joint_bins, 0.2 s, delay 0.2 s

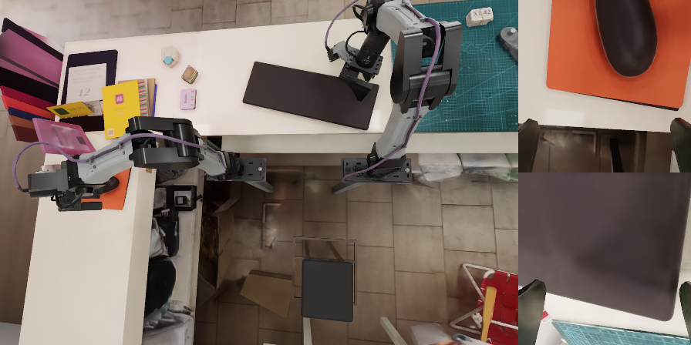R joints 7 111 76 -70 -14 -63, 267 -188 26, -28 22 -93, 87 -34 -35, 87. L joints 104 90 71 -27 7 7, -85 636 148, -5 69 -72, 100 8 0, 86. Camera -123 5 856, 13 16 -98, 3 -99 -16

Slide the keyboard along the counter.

131 123 122 132 126 137 255 128 128 128 128 128 128 254
